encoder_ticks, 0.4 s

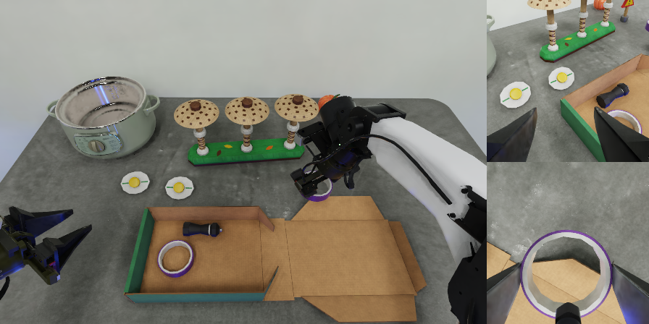R joints 12 115 99 -57 -5 -18, 446 -200 92, 24 14 -96, 50 -87 0, 76. L joints 13 52 34 -15 42 25, 297 248 186, 74 -52 -42, -57 -82 0, 49. Camera 73 -34 605, 65 0 -76, 0 -100 0
2182,3357,3178,1401,1994,1841,76,2191,2638,2440,1874,2530,2329,49

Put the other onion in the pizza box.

2330,3295,3095,1404,1938,1650,70,2191,2638,2440,1874,2530,2329,50
